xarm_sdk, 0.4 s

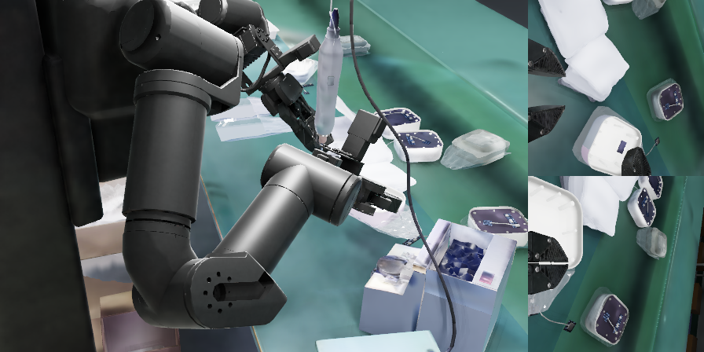R 405 -240 94, 82 13 -55, 16 -99 -1, 3. L 402 -36 125, 41 -54 -74, -80 -60 -1, 35. Camera -357 -933 754, 48 71 -51, 83 -56 0
right.set_servo_cartesian([404.9, -240.2, 93.5, -179.3, -56.3, 8.4])
right.set_gripper_position(26)
left.set_servo_cartesian([401.5, -35.8, 125.3, -179.5, -42.6, -53.1])
left.set_gripper_position(279)

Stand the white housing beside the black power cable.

right.set_servo_cartesian([368.6, -260.2, 82.1, -180.5, -56.3, 7.9])
right.set_gripper_position(0)
left.set_servo_cartesian([385.5, 9.2, 121.5, -179.8, -41.8, -40.5])
left.set_gripper_position(270)
